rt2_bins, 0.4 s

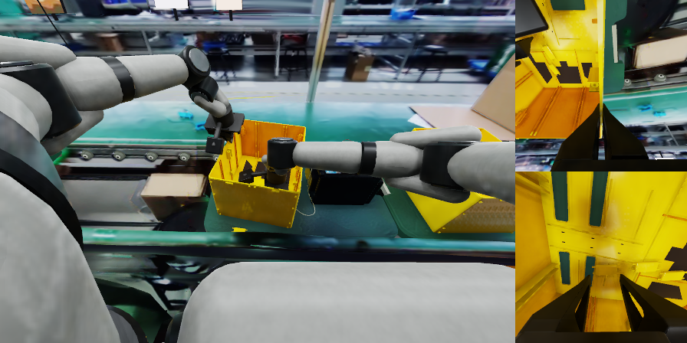R 447 7 24, 0 0 -100, 100 -2 0, 46. L 571 148 157, 29 -7 -95, 21 98 0, 3. Base. Camera 61 61 537, 70 0 -72, 0 -100 0

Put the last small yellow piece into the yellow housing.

0 123 130 195 127 127 140 106 128 128 128 128 128 128 255 128 128 128
